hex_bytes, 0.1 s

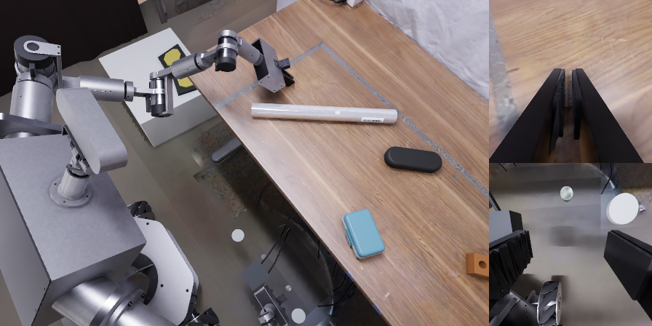R 120 1347 -21, 19 97 13, 55 0 -83, 72. L 146 869 659, 64 76 12, 19 0 -98, 7. Base. Camera 890, 0 92 38, 100 0 0

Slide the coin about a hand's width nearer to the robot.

8008008008008008000097CB8207D3800800800EDF800800800
